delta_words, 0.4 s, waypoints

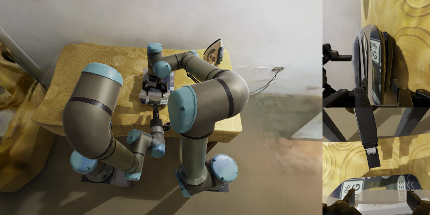R -41 867 580, -3 96 -26, -99 0 15, 87. L -38 909 510, -5 30 95, -2 95 -31, 45. Camera 974, 0 87 49, 100 0 0

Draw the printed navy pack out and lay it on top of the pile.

R right 1 down 22 tipaway 0 open 1 L down 13 away 13 tipaway 0 close 1
